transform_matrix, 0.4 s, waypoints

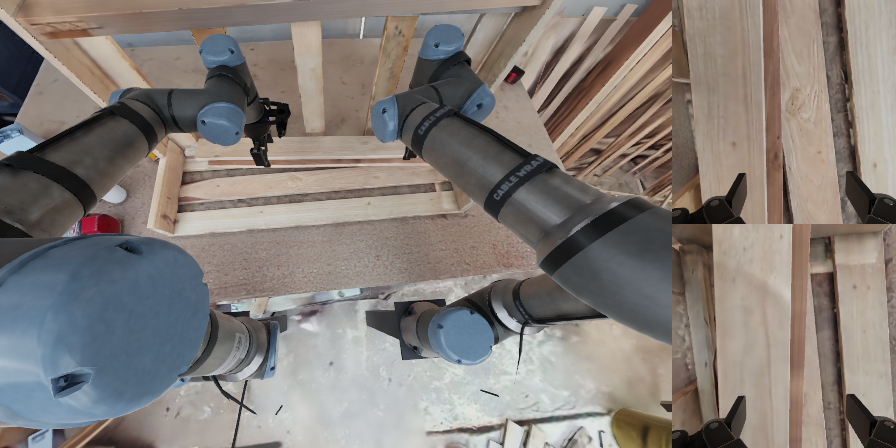R 534 -279 160, 0 -7 -100, -100 5 0, 88. L 533 145 147, 0 -5 -100, -100 7 0, 87. Camera 73 -19 761, 34 -5 -94, -6 -100 3
right matrix: -0.051 -0.999 -0.002 0.534 -0.996 0.051 -0.071 -0.279 0.071 -0.001 -0.998 0.160; gripper: 0.088
left matrix: -0.071 -0.997 0.000 0.533 -0.996 0.071 -0.049 0.145 0.049 -0.004 -0.999 0.147; gripper: 0.087

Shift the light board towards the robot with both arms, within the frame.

right matrix: -0.068 -0.998 -0.010 0.582 -0.995 0.068 -0.066 -0.283 0.066 0.005 -0.998 0.137
left matrix: -0.076 -0.997 -0.001 0.614 -0.995 0.075 -0.063 0.115 0.063 -0.004 -0.998 0.114; gripper: 0.088
